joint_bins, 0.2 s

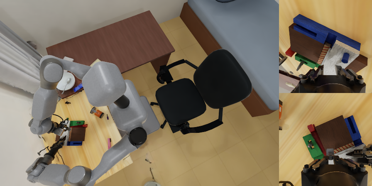R joints -105 -79 62 93 51 3 -55, 474 -81 103, 1 -1 -100, 73 68 1, 12. L joints 147 78 -86 -43 104 -12 -80, 543 -47 41, -36 -61 -70, 93 -13 -35, 29. Camera -7 210 1188, -13 -28 -95, -90 43 0

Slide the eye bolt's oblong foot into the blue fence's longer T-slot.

120 118 146 132 122 122 130 0 127 127 128 127 128 128 129 84
